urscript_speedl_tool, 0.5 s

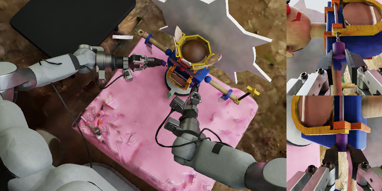R 198 1102 330, 24 47 85, 30 -87 40, 16. L 65 1105 431, 100 7 3, -7 99 -10, 18. Camera 1275, 0 97 26, 100 0 0

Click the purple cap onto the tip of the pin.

speedl(in_tool([0.000, -0.001, 0.000, 0.00, 0.00, 0.00]), a=5) # right
rq_move(255) # right
speedl(in_tool([0.018, 0.001, 0.020, 0.00, 0.01, 0.01]), a=5) # left
rq_move(255) # left
